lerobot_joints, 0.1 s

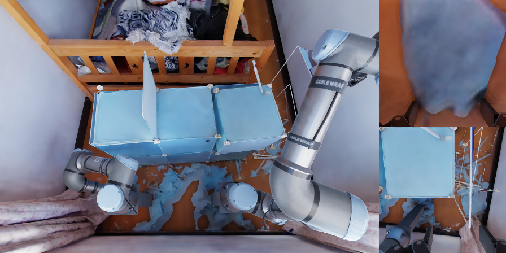R joints -112 -90 -61 -119 90 -28, 362 -592 1149, 0 0 -100, 11 -99 0, 66. L joints -15 -211 -97 32 86 -35, 197 462 1, 4 -10 -99, 94 34 0, 86. Camera -31 -54 1786, 37 -1 -93, -2 -100 0
{"right_j1.pos": -111.7, "right_j2.pos": -90.1, "right_j3.pos": -61.0, "right_j4.pos": -119.2, "right_j5.pos": 90.1, "right_j6.pos": -28.5, "right_grip.pos": 75, "left_j1.pos": -15.2, "left_j2.pos": -210.5, "left_j3.pos": -97.1, "left_j4.pos": 32.1, "left_j5.pos": 86.3, "left_j6.pos": -35.4, "left_grip.pos": 99}

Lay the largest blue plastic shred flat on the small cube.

{"right_j1.pos": -111.7, "right_j2.pos": -90.1, "right_j3.pos": -61.0, "right_j4.pos": -119.2, "right_j5.pos": 90.1, "right_j6.pos": -28.5, "right_grip.pos": 75, "left_j1.pos": -15.1, "left_j2.pos": -209.9, "left_j3.pos": -97.9, "left_j4.pos": 32.0, "left_j5.pos": 86.4, "left_j6.pos": -35.3, "left_grip.pos": 89}
